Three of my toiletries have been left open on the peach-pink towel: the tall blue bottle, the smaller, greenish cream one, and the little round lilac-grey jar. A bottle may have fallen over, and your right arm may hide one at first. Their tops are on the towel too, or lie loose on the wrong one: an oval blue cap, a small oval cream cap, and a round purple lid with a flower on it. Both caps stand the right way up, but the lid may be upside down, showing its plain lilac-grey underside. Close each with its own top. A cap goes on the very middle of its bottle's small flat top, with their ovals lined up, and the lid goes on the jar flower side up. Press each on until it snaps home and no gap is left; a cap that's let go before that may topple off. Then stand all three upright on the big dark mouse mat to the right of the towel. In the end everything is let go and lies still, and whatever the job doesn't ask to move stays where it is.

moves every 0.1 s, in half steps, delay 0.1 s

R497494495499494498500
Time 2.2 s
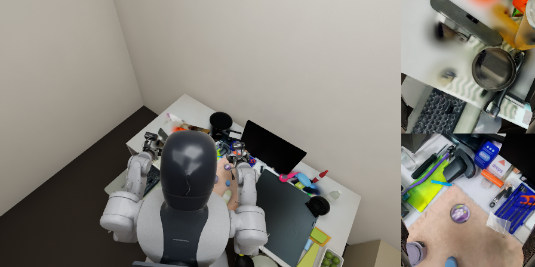C556 R562779405496558582600500505121e562775282 L441775416519559579597503474121e419771294

R494486492497490500500
R491470484495480496500
R488456479494472495500
R489454474494468492500
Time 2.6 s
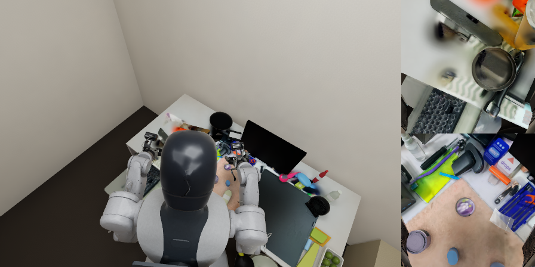C556 R559776402487561578599500516121e565774283 L441775416519559579597503474121e419771294

R488458472494466492500e576478515
R485470469493464493500e589470509
R488482465493464490500
R486488463493464490500
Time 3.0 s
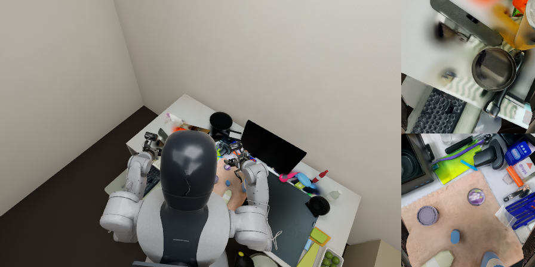C556 R555770396471565570592499538121e577771286 L441775416519559579597503474121e419771294

R481490462491464491500e577458502
R482490464491466491500e588448504
R485496461490464490500
R484496463491464491500
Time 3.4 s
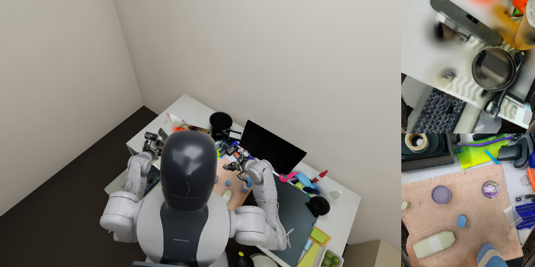C556 R549768387456571555577499564121e592763287 L441775416519559579597503474121e419771294

R485494469493470493500e563448510
R490494478495480493500e564442504
R497500482494484492500
R493500483495484496500
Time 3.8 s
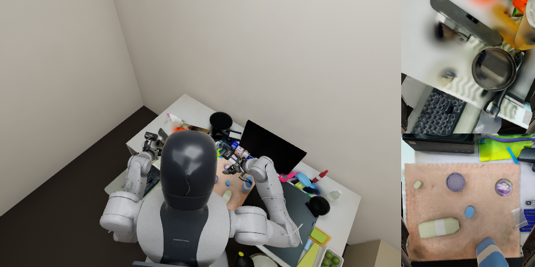C556 R545767381450576542564499577121e602754288 L441775416519559579597503474121e419771294

R492498486498486497500e539454504
R494498487498488497500e546444502
R501500487497488495500
R498498490498488497500
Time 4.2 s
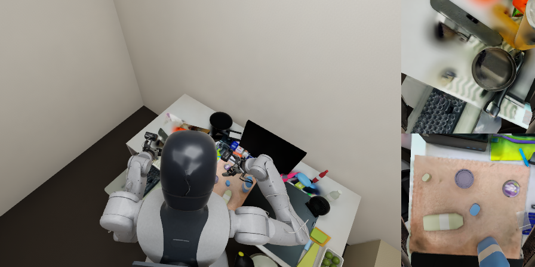C556 R543767378447577535556500583121e609747290 L441775416519559579597503474121e419771294

R495498489498490497500e529456507
R497498492498492497500e534446503
R507502495
R504502499
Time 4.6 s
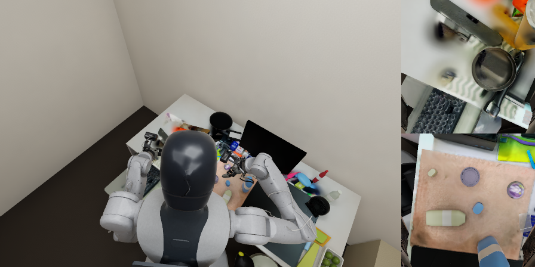C556 R542766376446578530550501586121e613740291 L441775416519559579597503474121e419771294

hold
hold
hold
R503510500496504498460
R506522501494508495460
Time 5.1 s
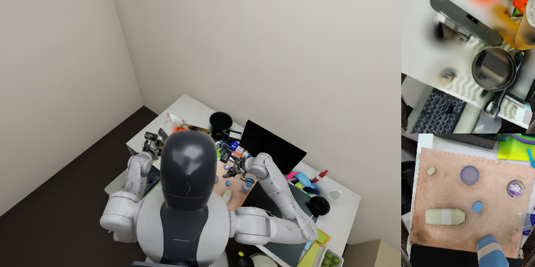C556 R543767376447579530550501586116e614739291 L441775416519559579597503474121e419771294

R509544503488516489460e508484511
R511562502482522485460e507484520
R517572500480522482468
R513572501480522482482
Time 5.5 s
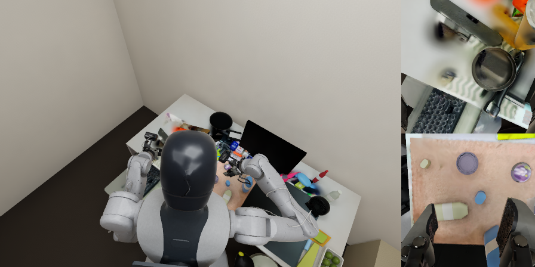C556 R545775376455585529560504580065e614738293 L441775416519559579597503474121e419771294

R503544500488514489495
R500544500487516492500e498496526
R509558503482522485500e497496534
R511546502486514488500
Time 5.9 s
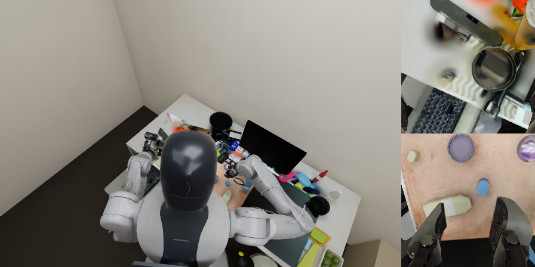C556 R547786376467591524571507571047e612741297 L441775416519559579597503474121e419771294

R504544502488514489500
R511558502484522484500
R502546499486514490500e493498532
R500544503487514492500e495492535
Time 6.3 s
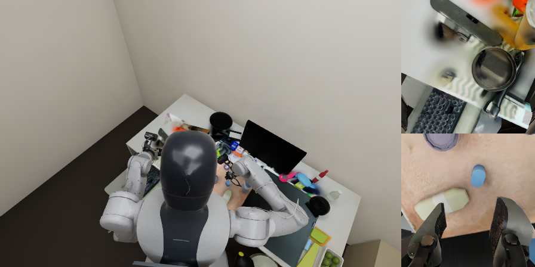C556 R550799376481597516581506559047e609744304 L441775416519559579597503474121e419771294

R515548507487518485500
R508546501486516488500
R500538500490512492500
R502534503491512494500e493490529
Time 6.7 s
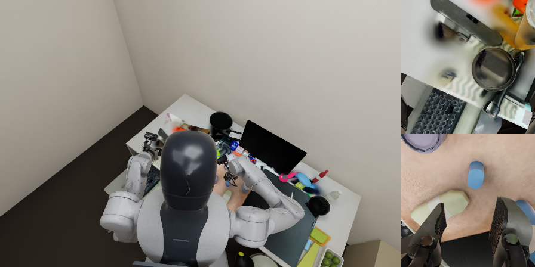C556 R552807376490599509587504550047e607744309 L441775416519559579597503474121e419771294

R501530502491510494500e498482533
R508520504494508492500
R505516504495506493500
R500512500496504498500
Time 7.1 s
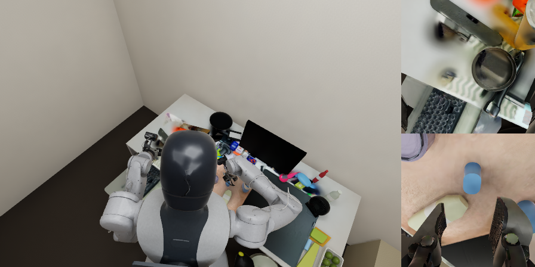C556 R553814376496600504590502543047e606743314 L441775416519559579597503474121e419771294

R498512501496504498500e502482520
R501512502496506498500e503476525
R508512504497504495500
R508510504497504495500
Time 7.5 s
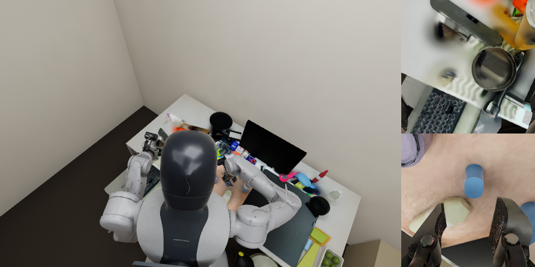C556 R553816376497600501592502540047e605741317 L441775416519559579597503474121e419771294

R500506500
Re501490509
Re503488508
hold
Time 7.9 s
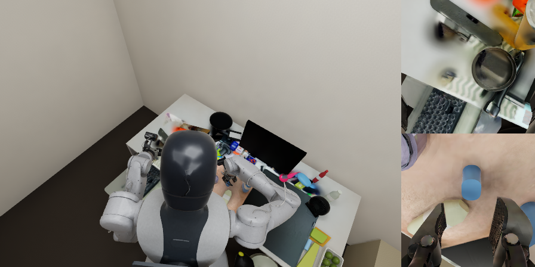C556 R554818376499600499592501539047e605740319 L441775416519559579597503474121e419771294

hold
hold
hold
R501508502
R501516502
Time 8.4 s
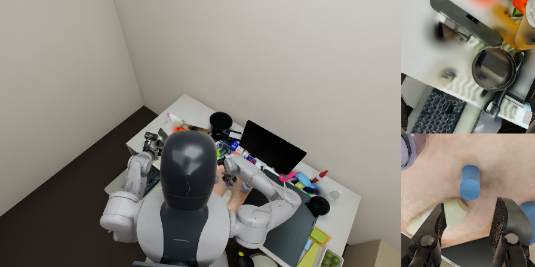C556 R554818376499600500592501539047e605740319 L441775416519559579597503474121e419771294

R499528498
R498534497e497494509
R498534497e499490513
R503516500
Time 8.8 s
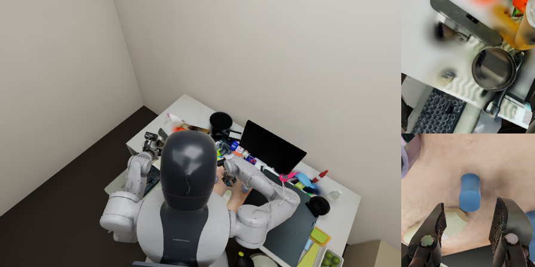C556 R554823376499600500592501538047e604740320 L441775416519559579597503474121e419771294

R501512502
R497514500
R497518500
R498518497e497494509
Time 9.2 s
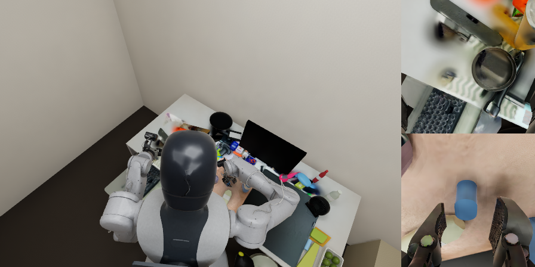C556 R554826377499600500593501538047e604739321 L441775416519559579597503474121e419771294

R498518497e500490510
R500512500
R501510502
R498506501500500500460
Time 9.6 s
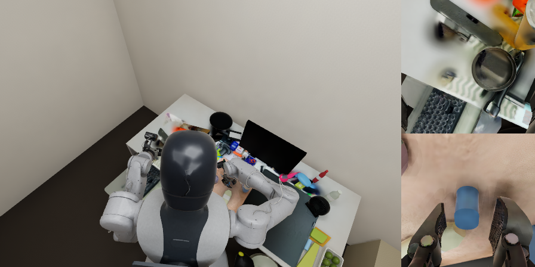C556 R554829376499600500592501538047e604739322 L441775416519559579597503474121e419771294

R497504500500500500460
R496502498500500500466
R498502497500500500477
R498502497500500500477
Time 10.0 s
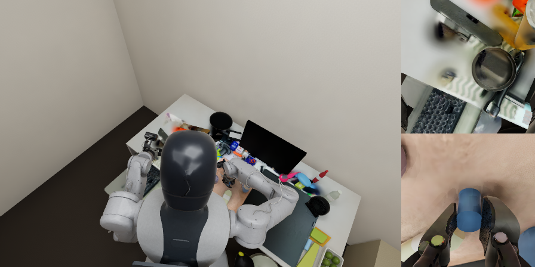C556 R554829377499600500593501538024e604739322 L441775416519559579597503474121e419771294

R498502497500498500477
R498502497
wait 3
R500488497
R500476497
R508444501500504500490
R516418506503508500490
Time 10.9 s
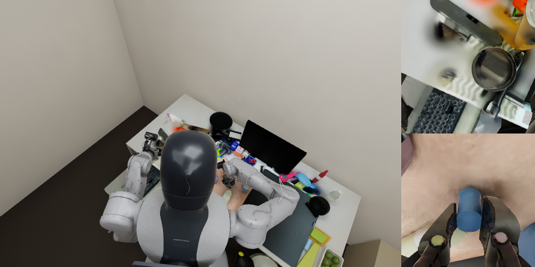C556 R554827375500600498592501539024e605737321 L441775416519559579597503474121e419771294

R528394509506510501490
R538386505503512500490e539438483
R547384504504516499490e540432477
R553386502504516499490
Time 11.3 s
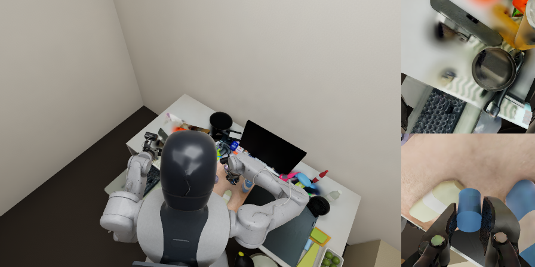C556 R558810374498600498594502533024e610730319 L441775416519559579597503474121e419771294

R561392496504520499490
R567396497504524499490
R576412493504526499490
R582428492504528499490e528448439
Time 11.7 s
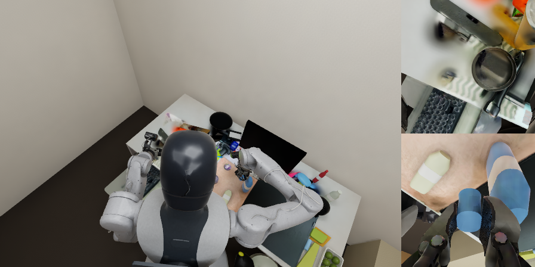C556 R570788371498600499598502519024e617719310 L441775416519559579597503474121e419771294

R561456494504520499490
R536476499504512499490
R517488500502506499490
R516488501
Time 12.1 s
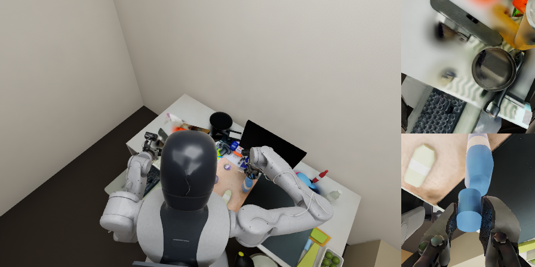C556 R580781369498600500600502508024e621713303 L441775416519559579597503474121e419771294

R516488501503506500490
R514490502503506500490
R508490504
R503492505e501488502
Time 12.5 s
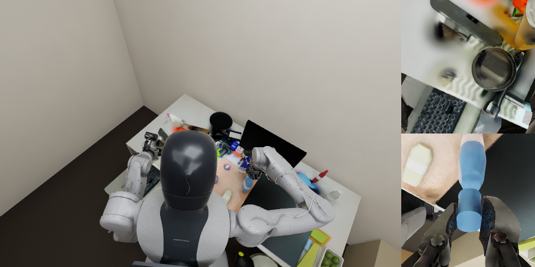C556 R582780369499600500600501505024e621712301 L441775416519559579597503474121e419771294

R503492505e501488502
R503494505
R502494506
hold
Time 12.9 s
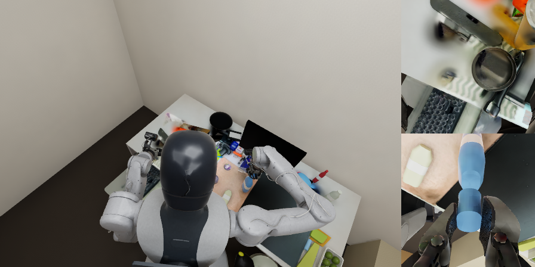C556 R582780369498600501600501505024e621711301 L441775416519559579597503474121e419771294

hold
hold
R500506500
R500512500
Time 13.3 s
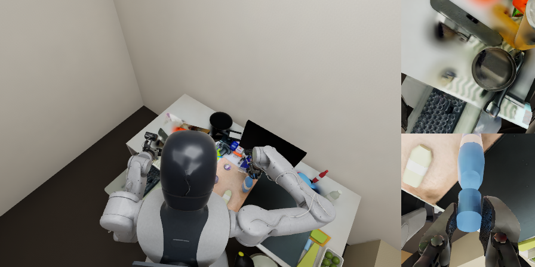C556 R582780369499600501600501505024e621711301 L441775416519559579597503474121e419771294

R500524497
R502532496
R502524496
R500520497
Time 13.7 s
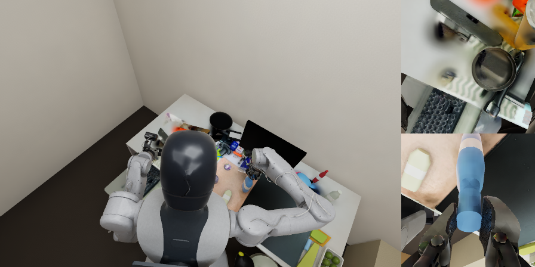C556 R582783370499600502600501504024e621711301 L441775416519559579597503474121e419771294

R499520498
R499516498
R499514498e500490507
R499514498e500490507
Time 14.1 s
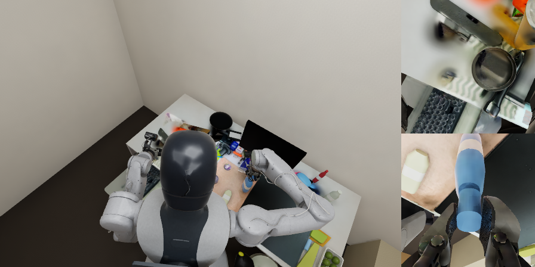C556 R582787369498600501600502504024e621712301 L441775416519559579597503474121e419771294

R500508500
R499510498
R498514494
R498516494
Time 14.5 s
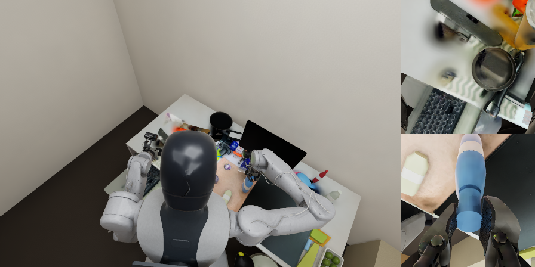C556 R582788370499600502600501504024e621711302 L441775416519559579597503474121e419771294

R499516491
R499514488
R499512491
R499506496
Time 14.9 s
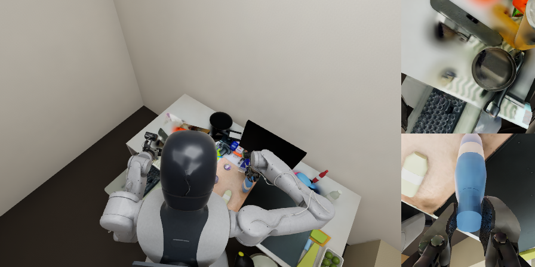C556 R582789369499600502600501504024e621711302 L441775416519559579597503474121e419771294

R499506496
R499506496
R499506496
R499506496
R499506496
R499506496
R499506496
R499506496
R499506496
R499506496
R499494496
R499484496
R515470497497498500490
R533458502500494500490
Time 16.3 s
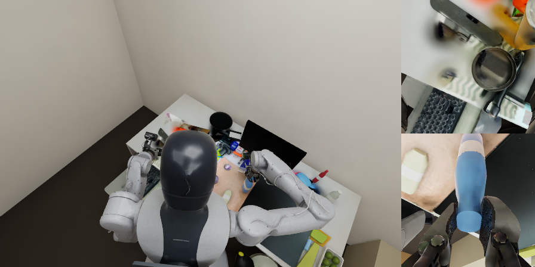C556 R582789368499600500600501504024e621711302 L441775416519559579597503474121e419771294

R556464507504492499490
R573476507504492499490
R568486504502494499490
R568490504502494499490
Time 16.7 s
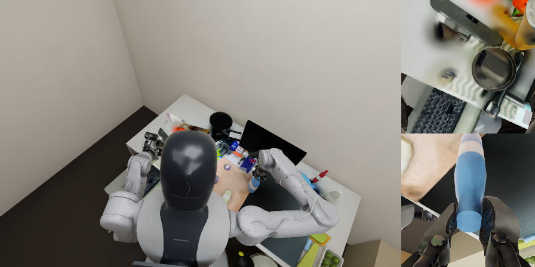C556 R593783367499600500599502512024e622709296 L441775416519559579597503474121e419771294

R571490504503490500490
R578492504503490500490
R577494502502492499490
R568494504502494499490
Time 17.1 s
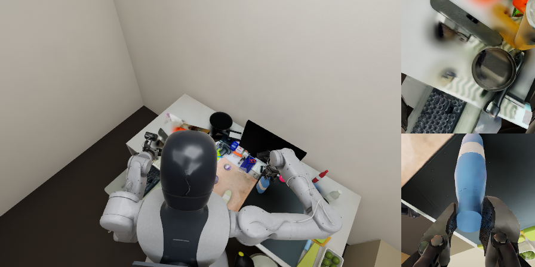C556 R606783367498600499598502520024e623708292 L441775416519559579597503474121e419771294

R559494505502494499490
R542494505
R531502505503498500490
R525508504503496500490
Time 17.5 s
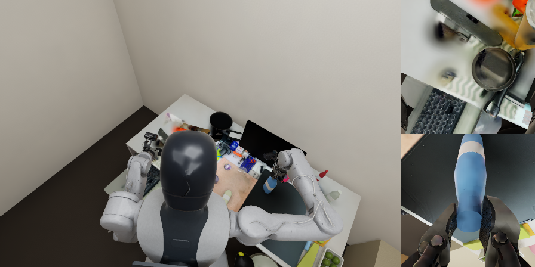C556 R616783367499600499597502524024e623708290 L441775416519559579597503474121e419771294

R523510501
R519510499500498500490
R511510502
R506512501
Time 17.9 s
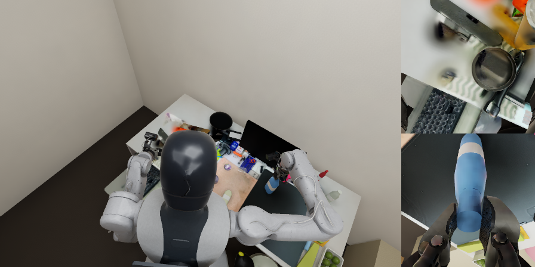C556 R620785367498600500597502526024e623708290 L441775416519559579597503474121e419771294

R501512502
R501512502
R500510503
R500508503
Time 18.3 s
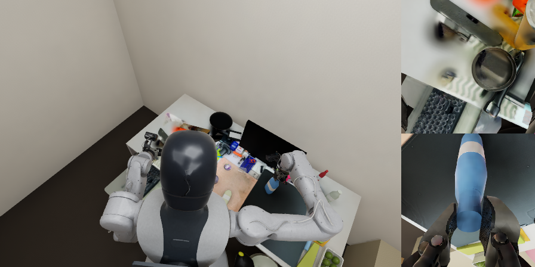C556 R620788367498600500597502526024e623708290 L441775416519559579597503474121e419771294

R500504503
hold
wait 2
R500500503500500500522
R500500500500500500522
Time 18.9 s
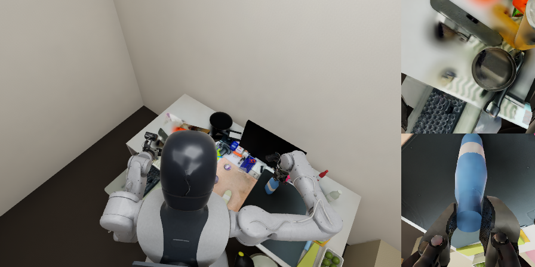C556 R620788368498600500597502526025e623708291 L441775416519559579597503474121e419771294

R500500500500500500519
hold
hold
hold
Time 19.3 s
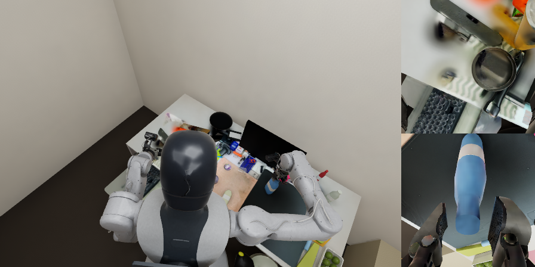C556 R620789368498600500597502526045e623708291 L441775416519559579597503474121e419771294

hold
R500488500
R497478500
R477460499498506501527
R461448496496512501527
R441464495496516501518
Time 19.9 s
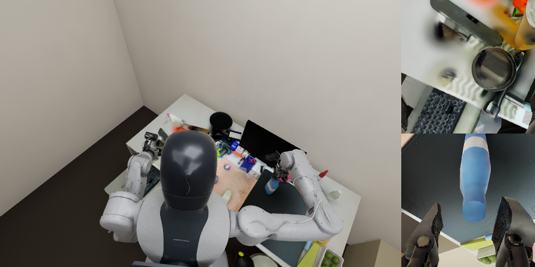C556 R618784366498600498597502522061e623708291 L441775416519559579597503474121e419771294

R428484494493520500500
R433496491491514501500
R438512492492512503500
R438524492493516500500
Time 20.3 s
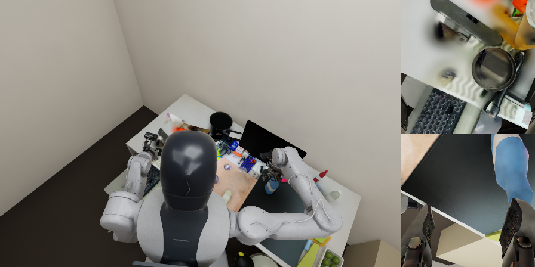C556 R606781364497600493600503509072e622708293 L441775416519559579597503474121e419771294

R434532490491516501500
R435538487490516502500
R438544485491516501500
R436544486491514501500
